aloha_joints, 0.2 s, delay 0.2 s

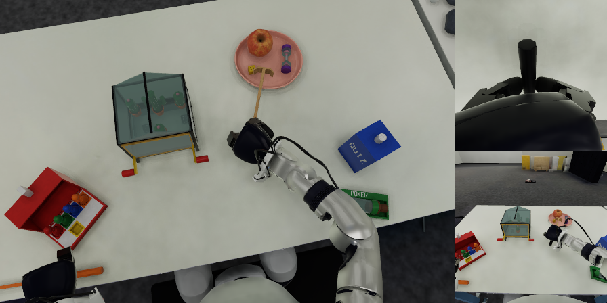R joints -48 -33 73 36 -60 -2 -20, 427 -96 48, 49 -19 -85, 38 92 1, 17, tips -19 72 129, -17 92 122, -47 35 52. L joints 28 29 43 -24 64 -29 -37, 177 361 75, 2 23 -97, 100 -5 1, 34, tips 21 63 132, 18 100 130, 49 36 55. Camera 181 6 755, 30 -5 -95, -18 -98 0
[0.496, 0.504, 0.759, -0.415, 1.125, -0.506, -0.654, 0.35, 0.021, 0.063, 0.132, 0.018, 0.100, 0.130, 0.049, 0.036, 0.055, -0.833, -0.579, 1.270, 0.631, -1.052, -0.027, -0.350, 0.17, -0.019, 0.072, 0.129, -0.017, 0.092, 0.122, -0.047, 0.035, 0.052]

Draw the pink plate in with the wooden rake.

[0.496, 0.504, 0.759, -0.415, 1.125, -0.506, -0.654, 0.42, 0.021, 0.063, 0.132, 0.018, 0.099, 0.130, 0.049, 0.036, 0.055, -0.845, -0.582, 1.270, 0.642, -1.052, -0.026, -0.345, 0.00, -0.019, 0.072, 0.129, -0.018, 0.093, 0.122, -0.047, 0.035, 0.052]
